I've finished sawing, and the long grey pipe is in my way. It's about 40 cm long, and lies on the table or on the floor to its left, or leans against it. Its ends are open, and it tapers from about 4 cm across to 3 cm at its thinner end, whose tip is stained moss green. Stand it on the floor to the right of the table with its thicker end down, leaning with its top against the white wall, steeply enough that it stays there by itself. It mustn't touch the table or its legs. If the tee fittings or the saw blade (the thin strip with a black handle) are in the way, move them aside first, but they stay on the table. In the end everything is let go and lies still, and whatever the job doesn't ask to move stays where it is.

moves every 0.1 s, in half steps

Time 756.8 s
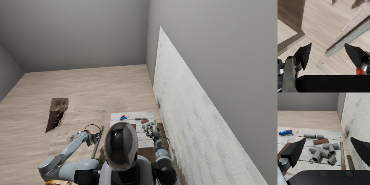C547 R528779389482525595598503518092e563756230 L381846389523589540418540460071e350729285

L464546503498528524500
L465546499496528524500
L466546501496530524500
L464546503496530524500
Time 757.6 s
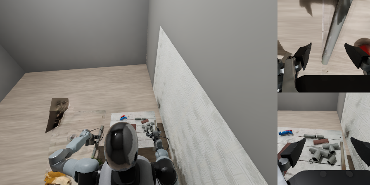C547 R528779389482525595598503518092e563756230 L368863389509595530401511494071e355733298

L481524501497514512500
L485524500497512512500
L489518501498510508500
L490516499498508506500e502492521
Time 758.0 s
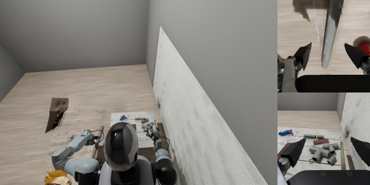C547 R528779389482525595598503518092e563756230 L366867389505596528400505502071e357735302

L488512499500508506500e501490521
L489512501498508506500
L490514499498508508500
L491510502498508506500
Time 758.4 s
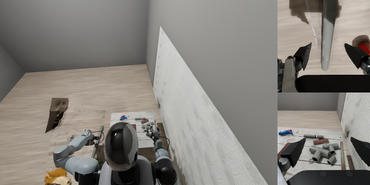C547 R528779389482525595598503518092e563756230 L364870389502596527400500508071e357734305

L494506500
L493502502
hold
hold
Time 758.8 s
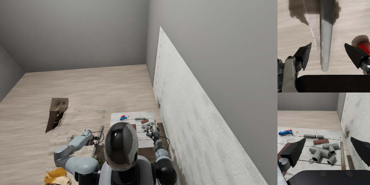C547 R528779389482525595598503518092e563756230 L363870389502596526400499509071e358735306

hold
L502516507500500500488
L501534511500500500488
L501550513499500502491
